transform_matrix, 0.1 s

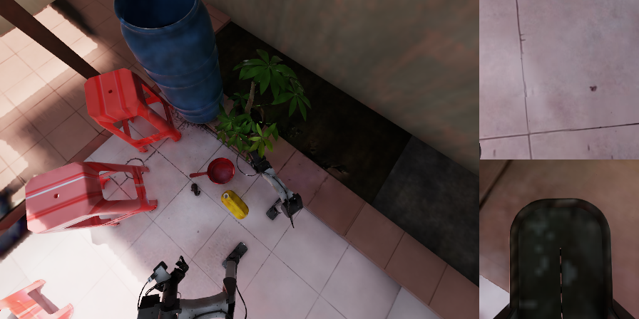R 366 -373 153, 29 -41 -86, -81 -58 0, 46. L 270 390 313, 47 0 -88, -1 -100 0, 98. Camera 283 -108 1137, 16 -16 -97, -72 -70 0
right matrix: 0.499 -0.815 0.295 0.366 -0.702 -0.580 -0.413 -0.373 0.508 -0.001 -0.862 0.153; gripper: 0.046
left matrix: 0.881 -0.010 0.472 0.270 -0.010 -1.000 -0.002 0.390 0.472 -0.003 -0.881 0.313; gripper: 0.098

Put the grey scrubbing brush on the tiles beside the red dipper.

right matrix: 0.696 -0.609 0.380 0.354 -0.529 -0.793 -0.302 -0.305 0.485 0.009 -0.874 0.151; gripper: 0.000
left matrix: 0.881 -0.010 0.473 0.270 -0.010 -1.000 -0.002 0.390 0.473 -0.003 -0.881 0.313
